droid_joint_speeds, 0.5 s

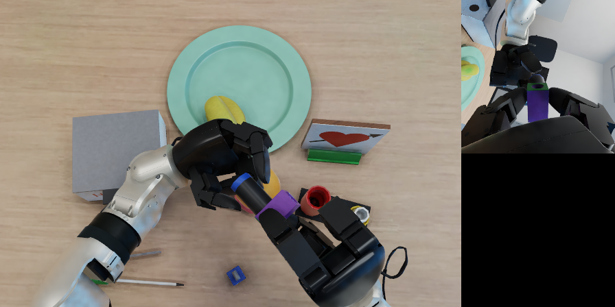R joints -17 -44 52 -25 -67 25 -74, 212 -28 245, 75 66 -7, -15 27 95, 23, tips -7 65 133, -8 97 128, -46 39 61. L joints -51 24 -44 38 -67 -18 -54, 241 -2 235, -74 -47 47, 64 -71 29, 35, tips 4 63 125, 4 106 131, 44 45 57. Camera 145 10 728, 27 1 -96, -1 -100 -2

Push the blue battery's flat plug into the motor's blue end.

[0.00, 0.00, 0.00, 0.00, 0.00, 0.00, 0.00, 0.98, 0.000, 0.000, 0.000, 0.000, 0.000, 0.000, 0.000, 0.000, 0.000, 0.03, 0.21, -0.38, -0.05, 0.67, -0.21, 0.39, 0.55, 0.000, 0.000, 0.000, 0.000, 0.000, 0.000, 0.000, 0.000, 0.000]
